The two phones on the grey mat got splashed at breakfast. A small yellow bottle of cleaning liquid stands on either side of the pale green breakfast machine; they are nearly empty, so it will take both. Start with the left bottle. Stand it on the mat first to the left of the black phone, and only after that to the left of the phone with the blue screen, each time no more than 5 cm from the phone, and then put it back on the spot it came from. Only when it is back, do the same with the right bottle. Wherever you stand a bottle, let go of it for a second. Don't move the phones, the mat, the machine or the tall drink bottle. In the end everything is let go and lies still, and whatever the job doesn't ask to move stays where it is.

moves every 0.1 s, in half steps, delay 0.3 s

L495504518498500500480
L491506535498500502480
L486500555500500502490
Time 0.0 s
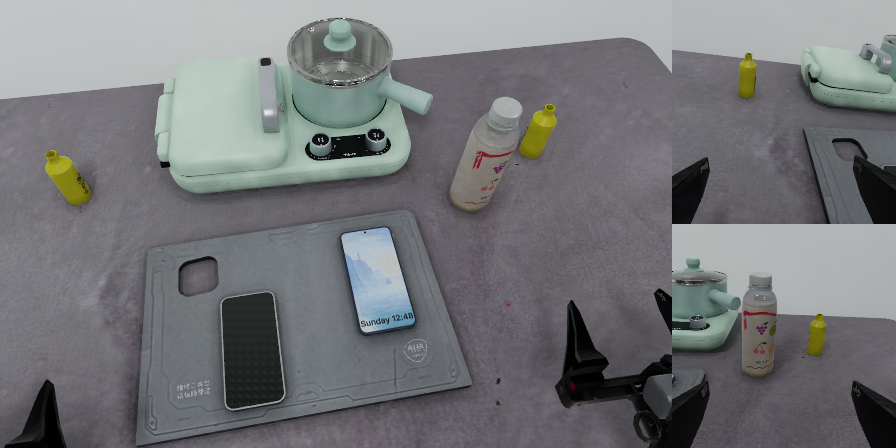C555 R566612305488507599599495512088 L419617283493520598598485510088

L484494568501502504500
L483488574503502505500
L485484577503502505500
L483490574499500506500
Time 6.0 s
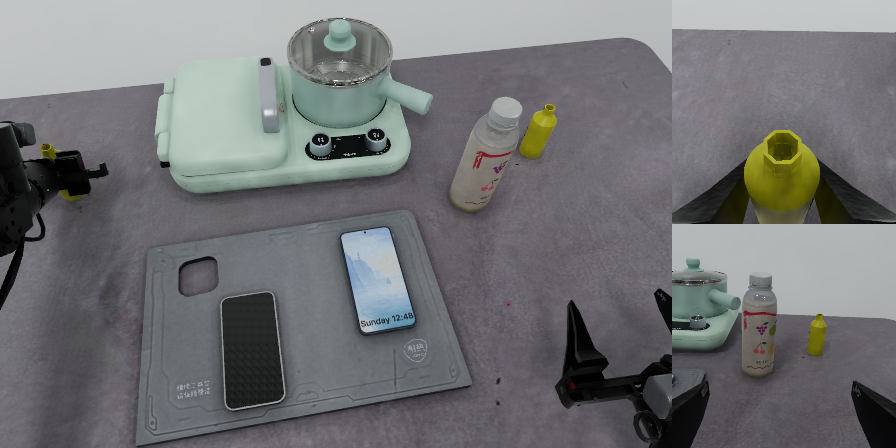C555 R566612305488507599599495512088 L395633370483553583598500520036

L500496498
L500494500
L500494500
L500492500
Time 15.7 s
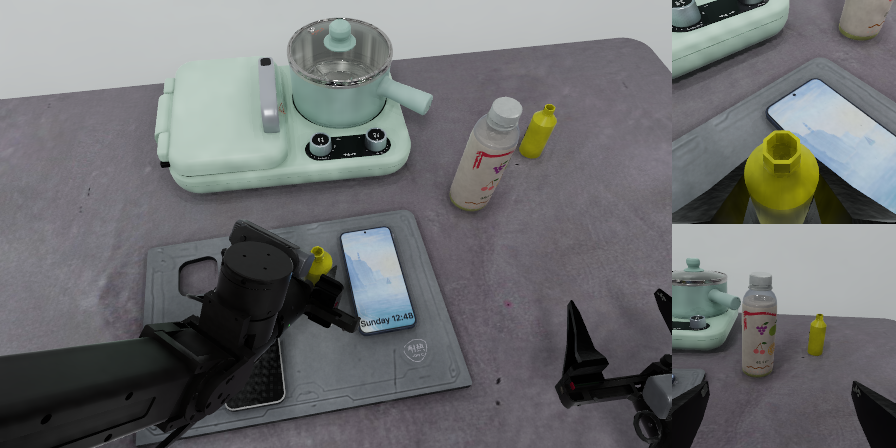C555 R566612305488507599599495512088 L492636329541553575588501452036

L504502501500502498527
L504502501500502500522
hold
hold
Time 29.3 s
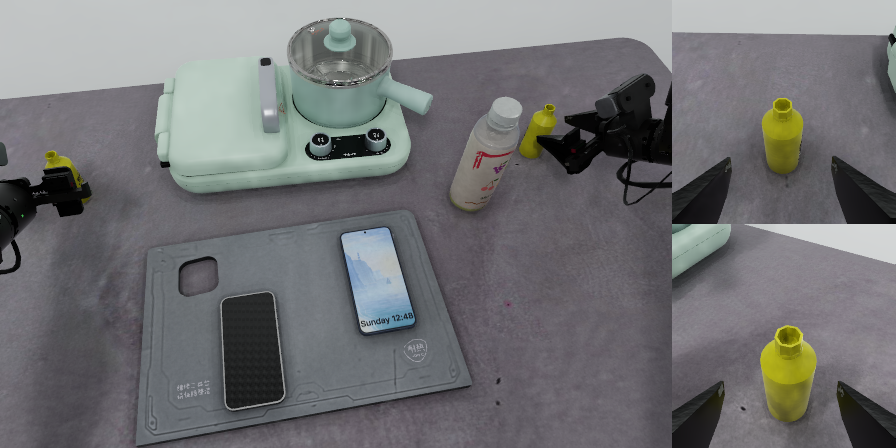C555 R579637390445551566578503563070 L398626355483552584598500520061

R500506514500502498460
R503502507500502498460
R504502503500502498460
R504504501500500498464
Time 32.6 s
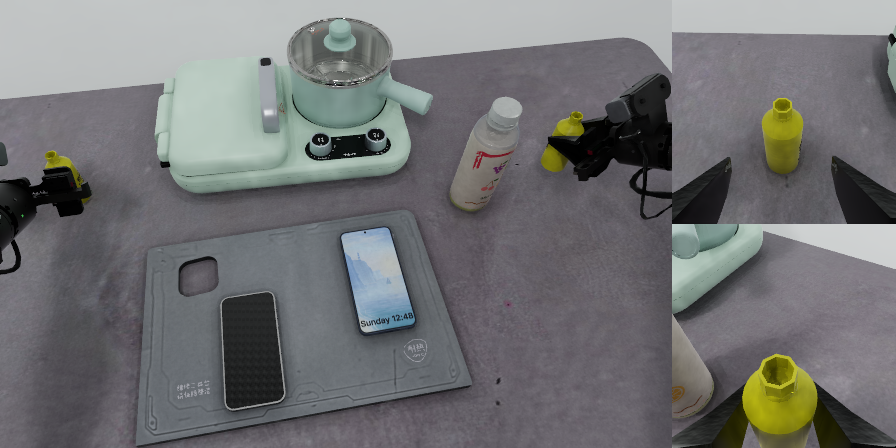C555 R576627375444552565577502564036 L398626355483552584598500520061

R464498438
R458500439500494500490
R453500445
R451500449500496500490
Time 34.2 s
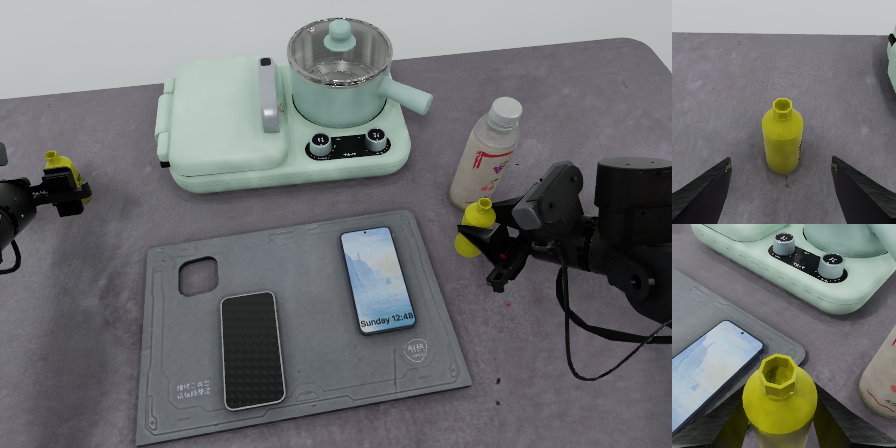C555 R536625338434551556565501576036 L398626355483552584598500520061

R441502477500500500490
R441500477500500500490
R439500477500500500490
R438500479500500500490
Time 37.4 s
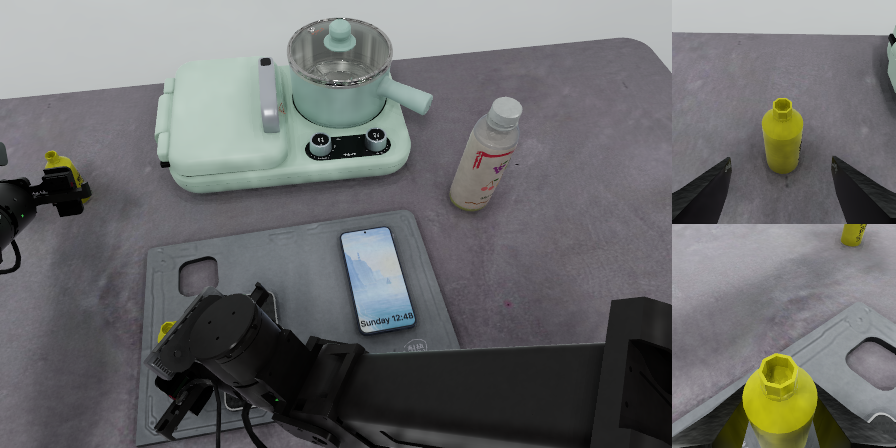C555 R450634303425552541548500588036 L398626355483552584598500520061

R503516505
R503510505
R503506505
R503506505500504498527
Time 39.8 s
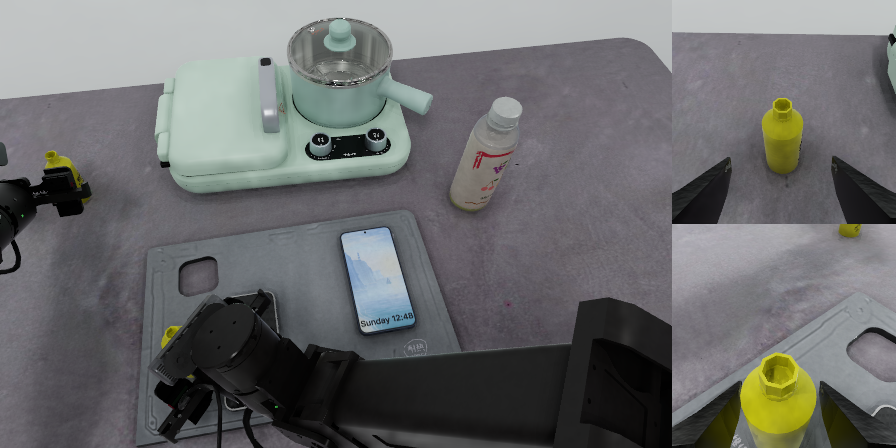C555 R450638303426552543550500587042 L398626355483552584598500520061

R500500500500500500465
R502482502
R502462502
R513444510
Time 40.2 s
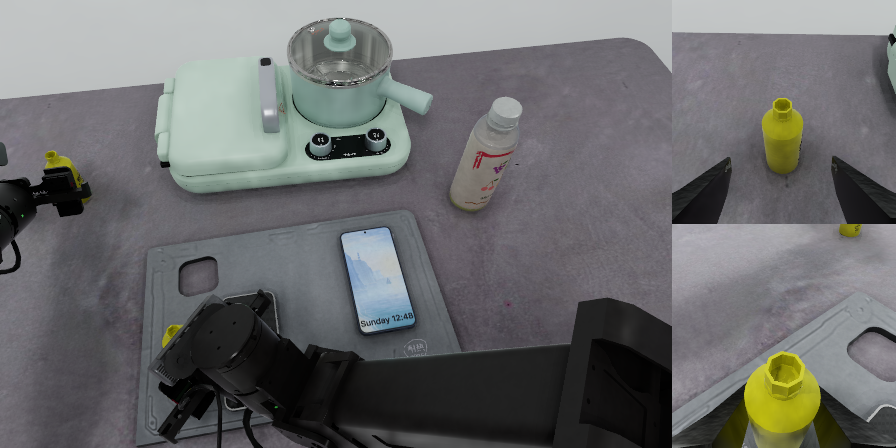C555 R450638303426552543550500587036 L398626355483552584598500520061

R521428521501504504490
R538442532501508504490
R549460535502508502490
R559480539502512502490
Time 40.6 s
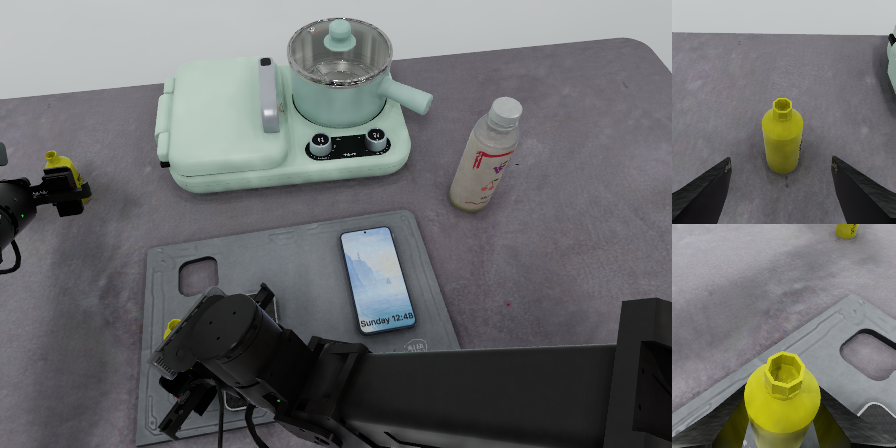C555 R452633304427554543551500586036 L398626355483552584598500520061

R559488539502512502490
R557488538502514502490
R557484540503516505490
R557484540503516505490
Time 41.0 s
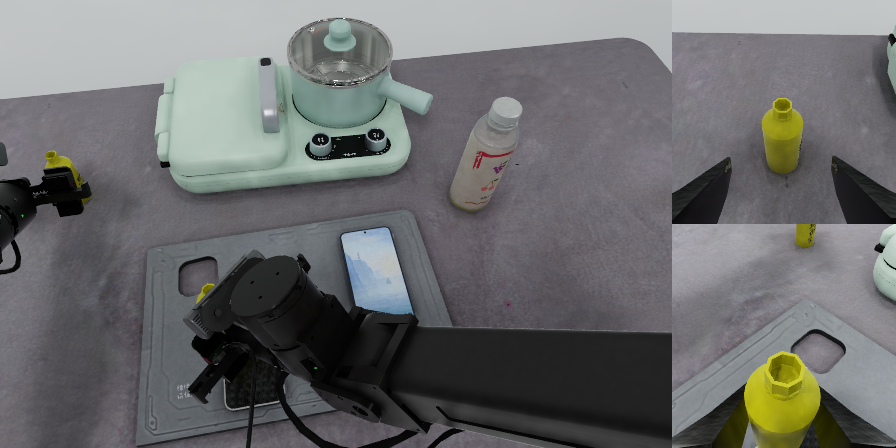C555 R463627311431554548557500582036 L398626355483552584598500520061

R559486543503516505490
R559486543503516505490
R559488543503516505490
R551500538503512505490
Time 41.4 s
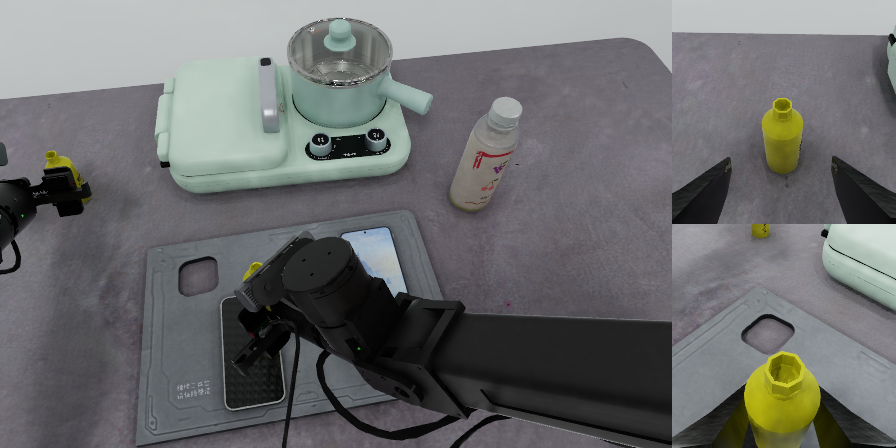C555 R475628318436554555565500576036 L398626355483552584598500520061

R542508532503508505490
R527508522503504505490
R512510514
R503514508
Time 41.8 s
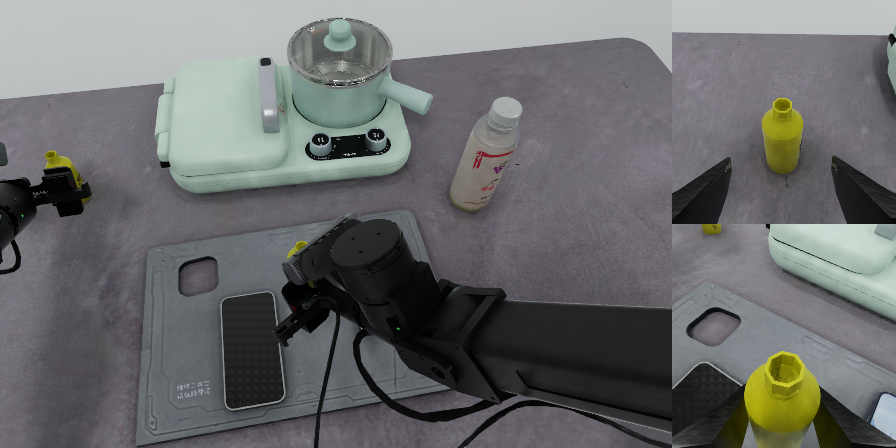C555 R486629325442554561573500569036 L398626355483552584598500520061

R501514506
R501508506
R499504506
R497502504
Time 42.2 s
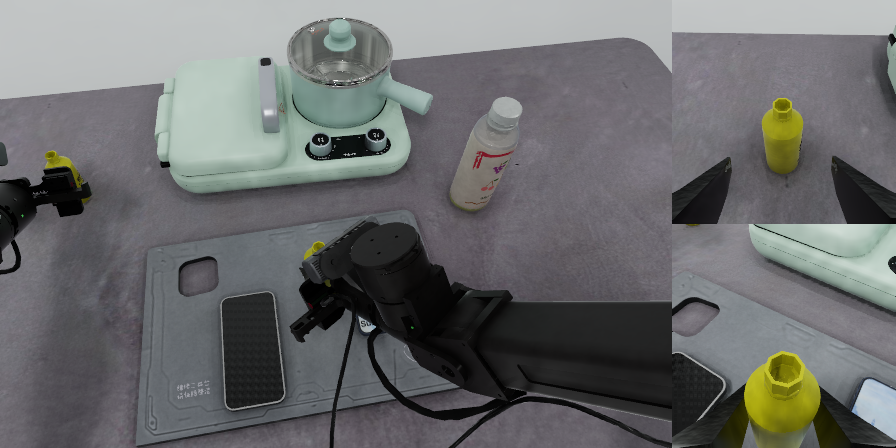C555 R490634327443554562574500567036 L398626355483552584598500520061

R497502504
R497504504
R495506503
R496500501
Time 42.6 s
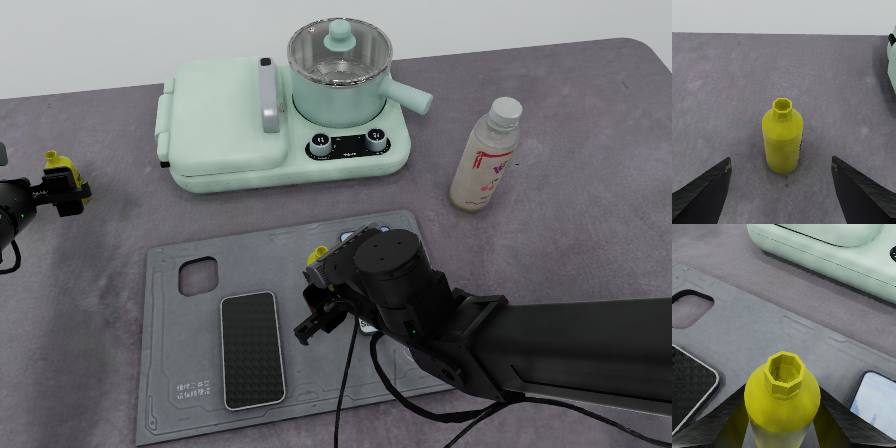C555 R490637328443554562574500567036 L398626355483552584598500520061

R496496501
R498496500
R498498500502500500527
R498496500502500500527
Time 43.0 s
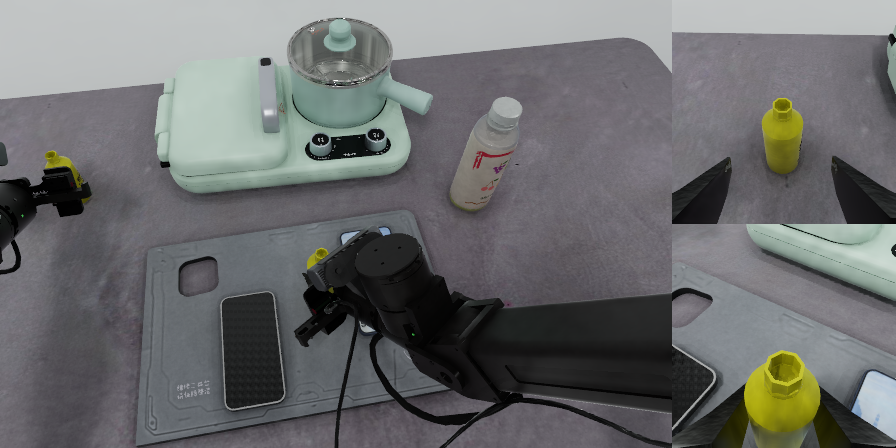C555 R490638328443553563574500567036 L398626355483552584598500520061

R498496500502498500522
R498498500502500500505
R498498500
hold
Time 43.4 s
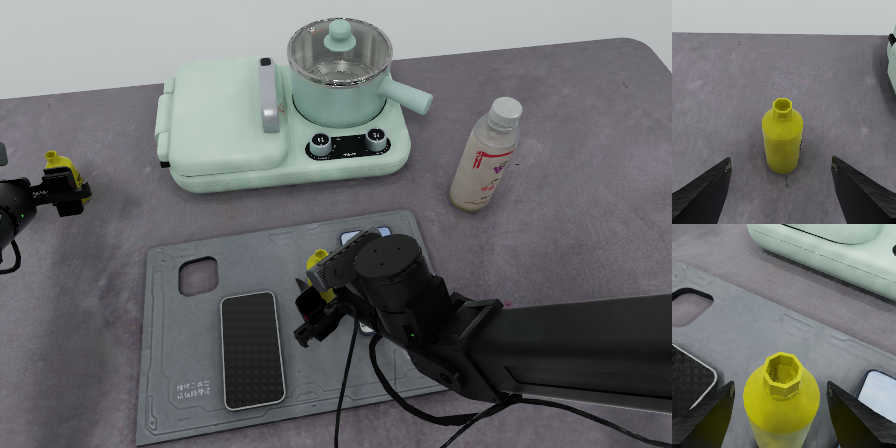C555 R490638328443552563574500567059 L398626355483552584598500520061

hold
hold
hold
hold
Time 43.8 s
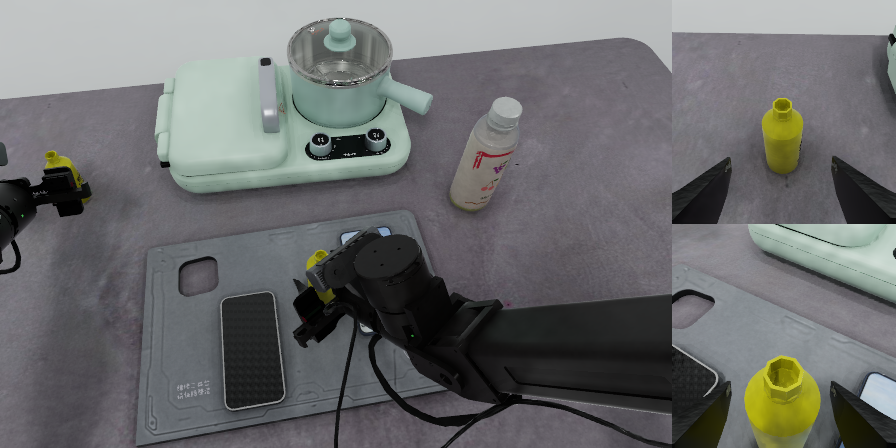C555 R490638328442552563574500567061 L398626355483552584598500520061

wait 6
R500500500500500500460
R502500500500500500460
R500500500500500500460
R500500500500498500466
R500500500500498500466
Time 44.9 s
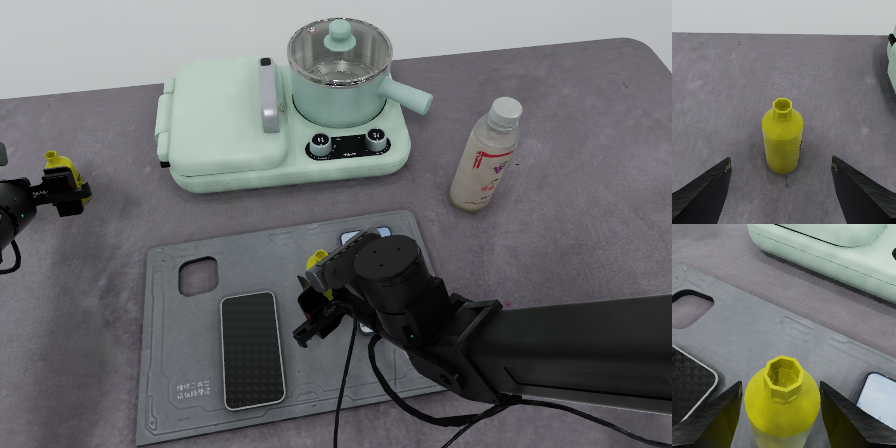C555 R490638328443552563574500567042 L398626355483552584598500520061

R500500500500500500465
R502480500
R502460500
R518444505
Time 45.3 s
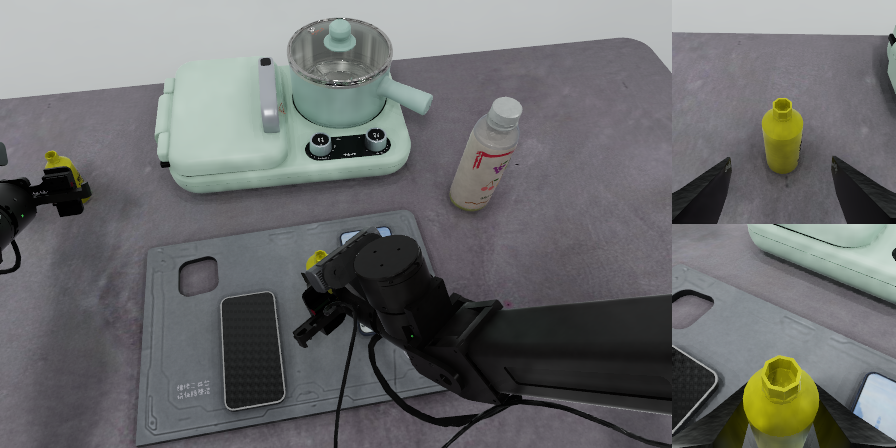C555 R490638328443552563574500567036 L398626355483552584598500520061

R531434510
R551452513
R561468513
R567488512
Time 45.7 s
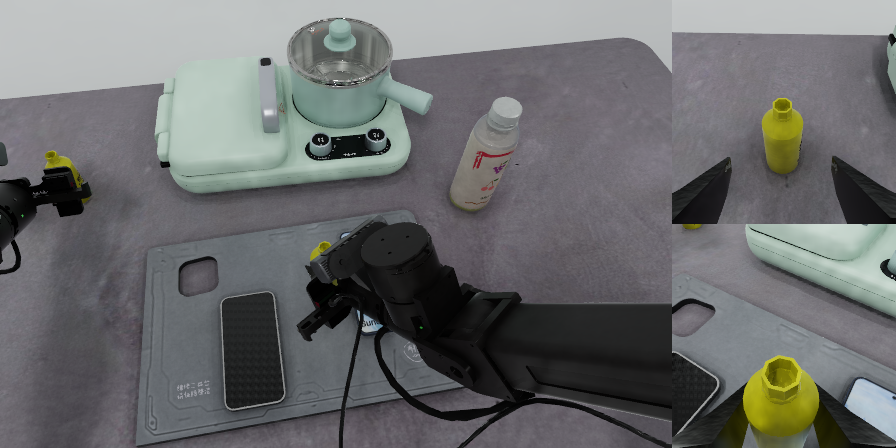C555 R492631328443552563574500567036 L398626355483552584598500520061

R567494512
R567496512
R569494512
R567494512500498502490
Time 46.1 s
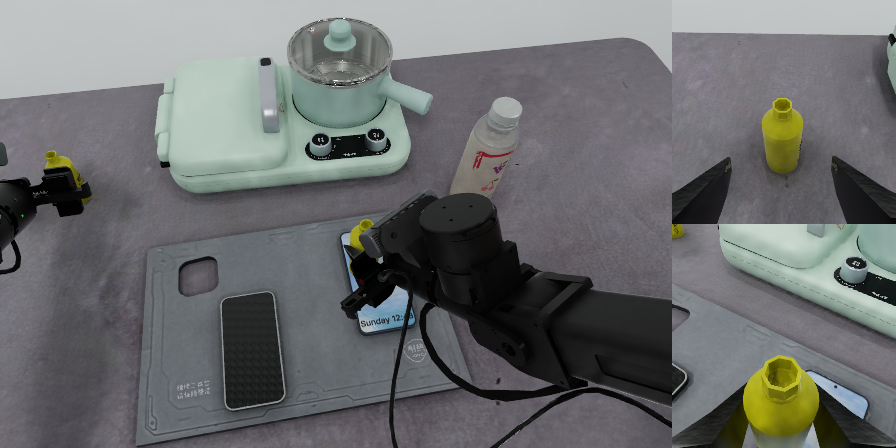C555 R505626331444552564575500566036 L398626355483552584598500520061

R567494512
R567494510
R567494510502498500490
R565494509
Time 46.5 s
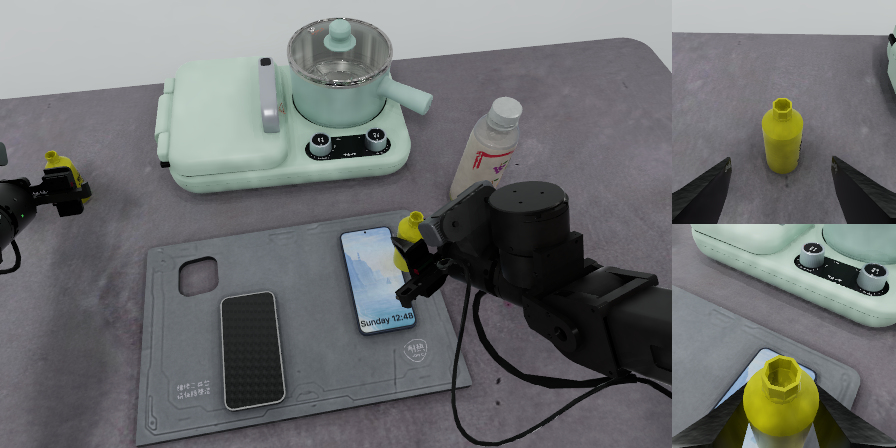C555 R519626334444552564576501566036 L398626355483552584598500520061

R565494509
R567494512
R567494512502498500490
R564492515
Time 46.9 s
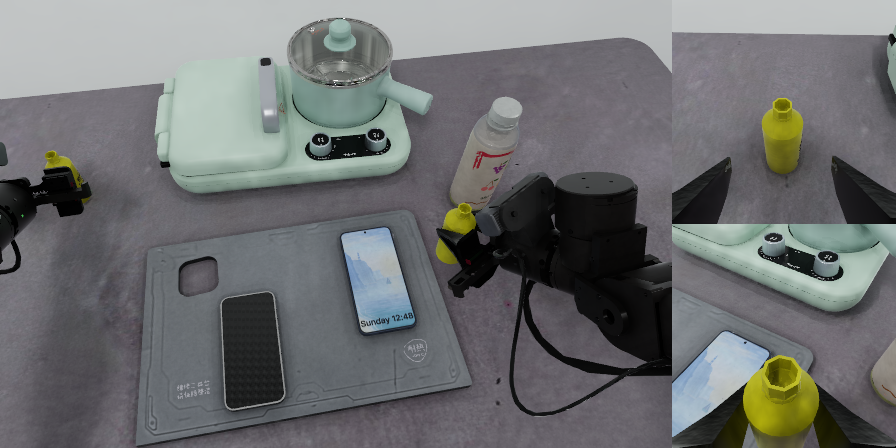C555 R533626337445552565576501565036 L398626355483552584598500520061

R564492521
R561492527
R558492531
R555492538502498502490
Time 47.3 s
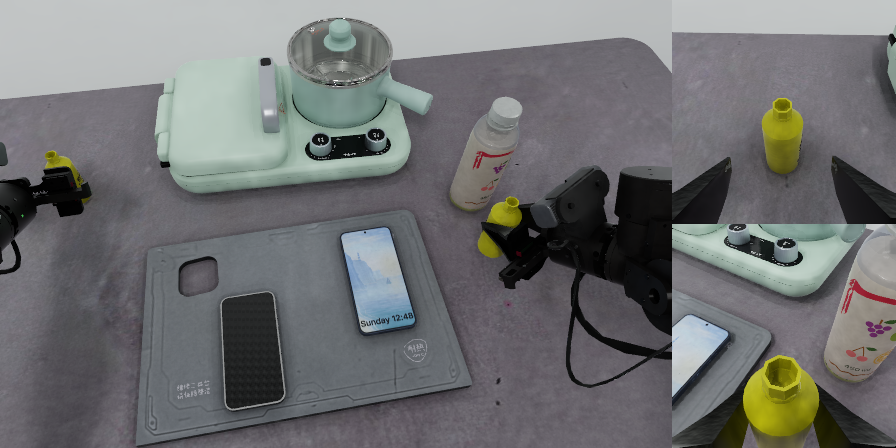C555 R548626340445552565577501564036 L398626355483552584598500520061

R553492542
R548492549
R543492553
R536494558
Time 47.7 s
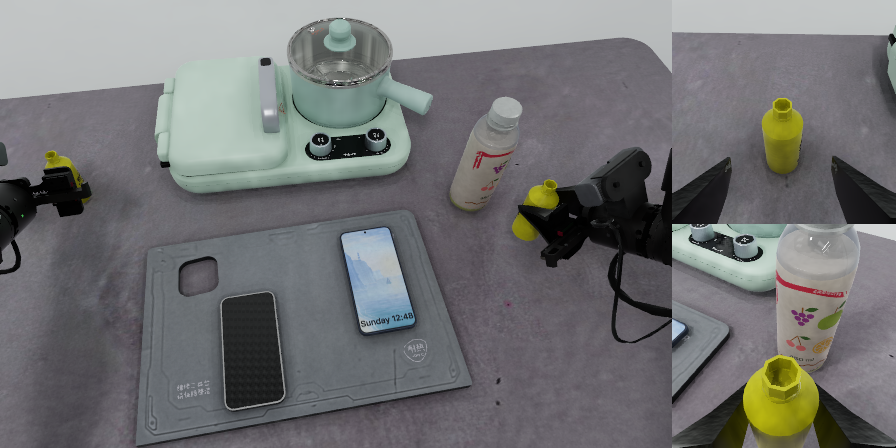C555 R560626347446552566578501563036 L398626355483552584598500520061

R532494561
R523494564500498502490
R519494565
R514496569
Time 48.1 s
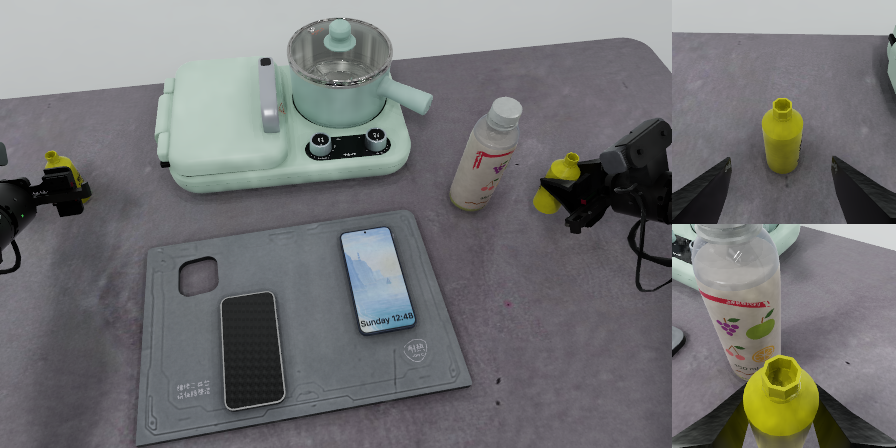C555 R569626358446552566578501563036 L398626355483552584598500520061

R512496568
R510498568500500502490
R508496570
R506502572
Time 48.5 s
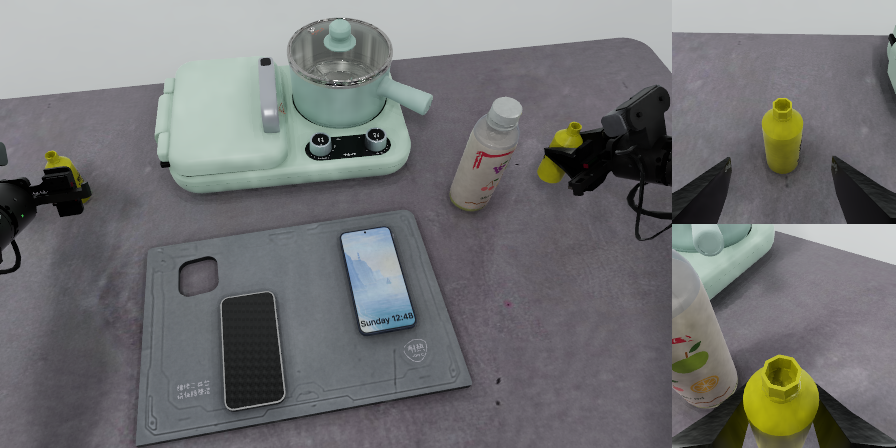C555 R573626372446552566578501563036 L398626355483552584598500520061

R506508570
R506526559
R504536545
R502532531
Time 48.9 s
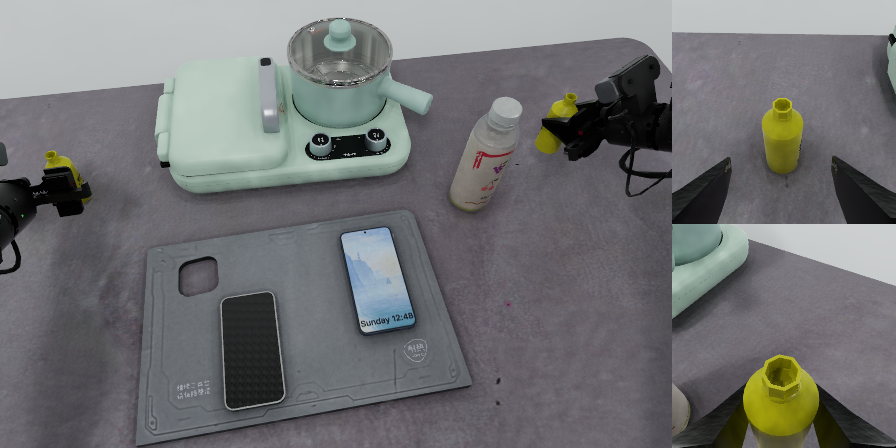C555 R575626386446551567578500563036 L398626355483552584598500520061

R499526518
R498524512
R497524508
R497520508
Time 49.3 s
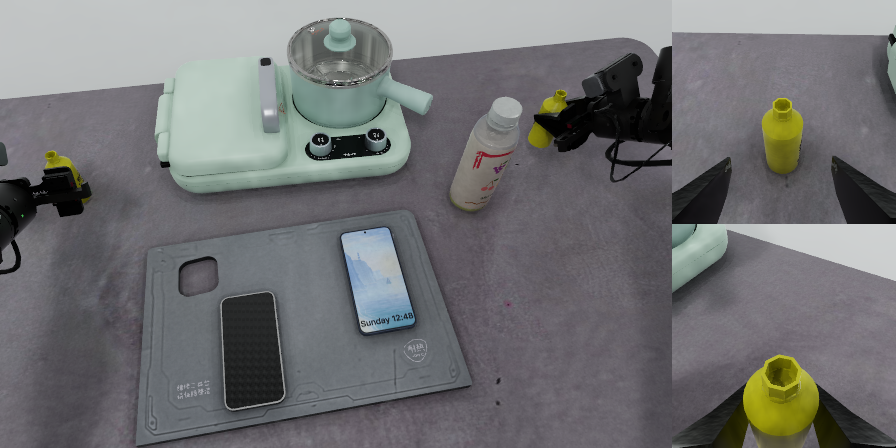C555 R577633394446552566578501563036 L398626355483552584598500520061

R497514506
R497514504
R497514504
R496516501
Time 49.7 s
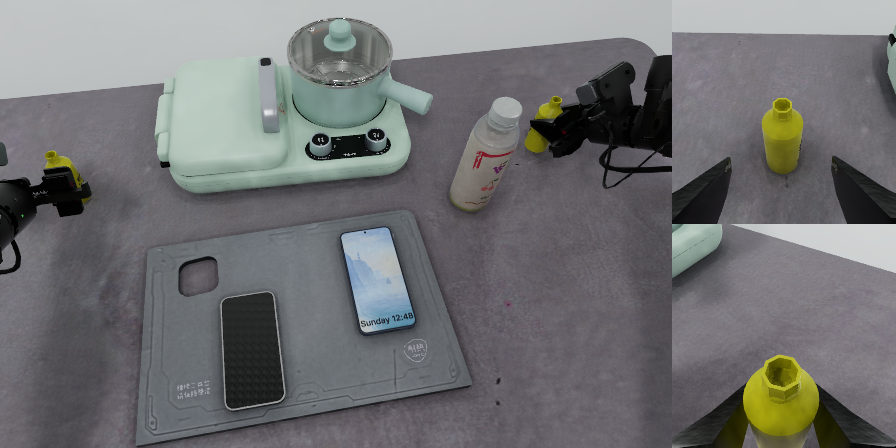C555 R577637395446552566578501563036 L398626355483552584598500520061

R496518501
R496514501
R496508499
R498504500
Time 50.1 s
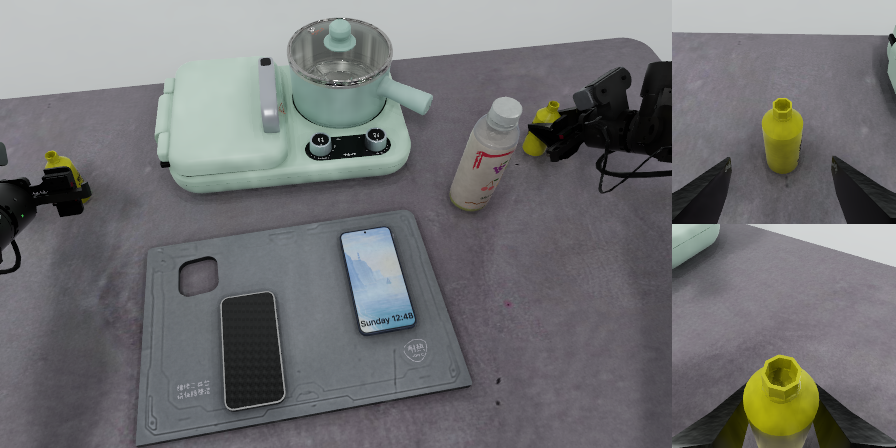C555 R577639396446552566578501563036 L398626355483552584598500520061

hold
hold
hold
hold
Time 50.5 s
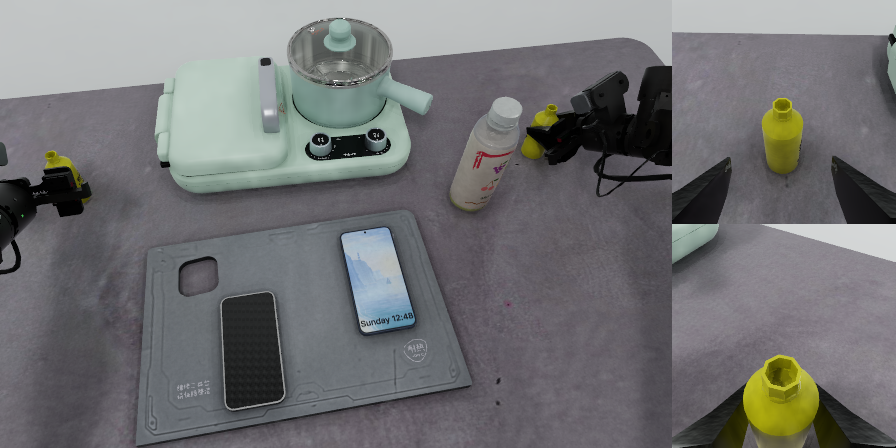C555 R577640396446552566578501563036 L398626355483552584598500520061

hold
R498500500500500502527
R498500500500500502527
R498500500500500500522
R498502500500500500505
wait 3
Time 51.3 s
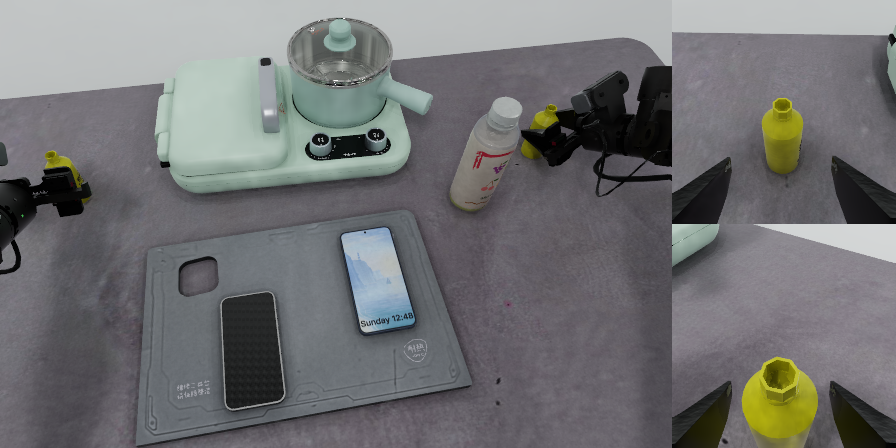C555 R577640396446551566578502563061 L398626355483552584598500520061

R507494491
R513484482
R524466471
R531452466
R534452462
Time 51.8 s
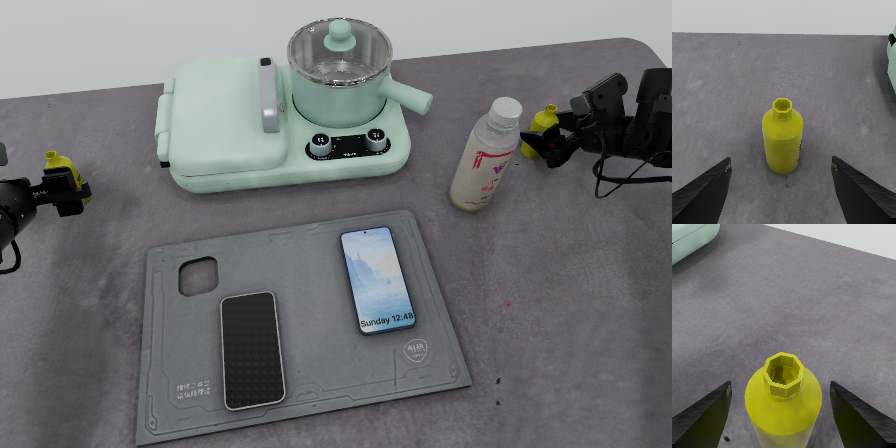C555 R577641395446552566578502562061 L398626355483552584598500520061

R530456460
R528460462
R525462465
R518472474
